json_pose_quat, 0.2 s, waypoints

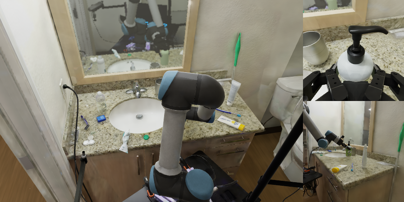R 493 -451 113, 52 -63 -58, -77 -64 0, 63. Camera -204 453 995, 56 -51 -65, -67 -74 0
{"arm": {"position": [0.493, -0.451, 0.113], "rotation": [0.196, 0.804, -0.378, 0.414], "gripper": 0.063}}

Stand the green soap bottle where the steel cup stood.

{"arm": {"position": [0.493, -0.451, 0.137], "rotation": [0.200, 0.803, -0.376, 0.417], "gripper": 0.023}}
